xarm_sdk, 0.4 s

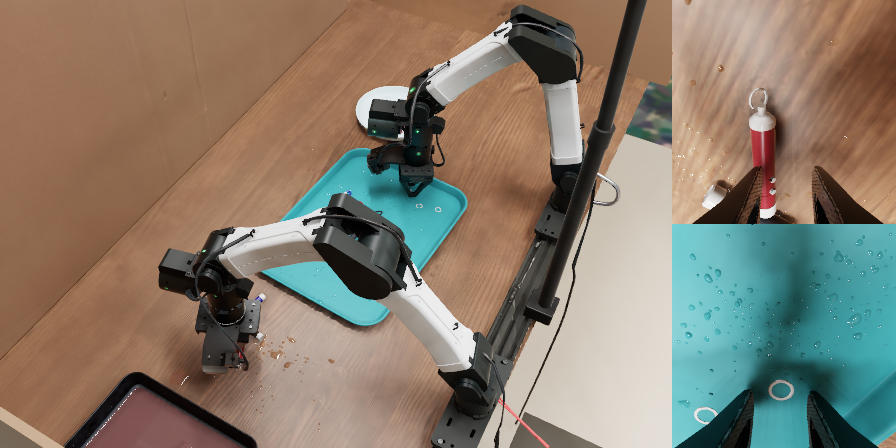R 301 -157 16, -1 -1 -100, 48 -88 0, 31. L 413 348 25, 2 0 -100, 89 45 2, 28. Camera -74 849 1120, 32 -57 -76, -87 -49 0
right.set_servo_cartesian([301.0, -156.6, 16.0, 179.9, 0.6, 28.9])
right.set_gripper_position(276)
left.set_servo_cartesian([413.1, 348.5, 25.4, 178.8, 0.6, 116.6])
left.set_gripper_position(248)

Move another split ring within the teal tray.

right.set_servo_cartesian([299.0, -156.6, 17.0, 180.2, 0.6, 27.3])
right.set_gripper_position(133)
left.set_servo_cartesian([401.6, 345.3, 14.3, 181.2, 0.2, 116.6])
